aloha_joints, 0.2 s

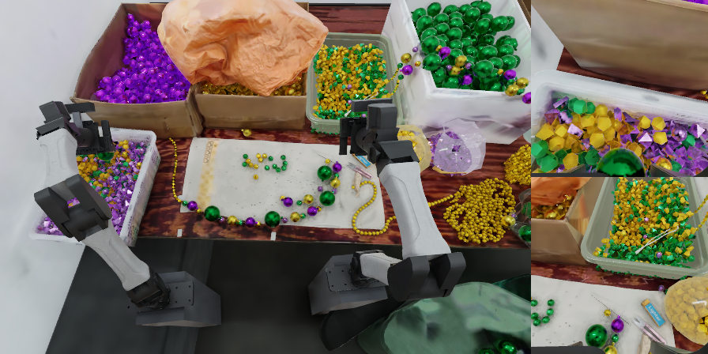R joints -1 71 71 -42 1 0, 331 -310 233, 75 -2 -66, -3 -100 1, 73. L joints 24 121 111 -49 14 20, 464 488 126, 55 -1 -83, 0 -100 1, 71. Camera -124 -19 958, 46 -3 -89, -10 -100 -2
[0.423, 2.120, 1.939, -0.850, 0.239, 0.354, 0.96, -0.012, 1.238, 1.247, -0.731, 0.015, 0.008, 0.98]

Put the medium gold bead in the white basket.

[0.423, 2.113, 1.940, -0.851, 0.238, 0.355, 0.95, -0.012, 1.238, 1.247, -0.731, 0.015, 0.008, 0.98]
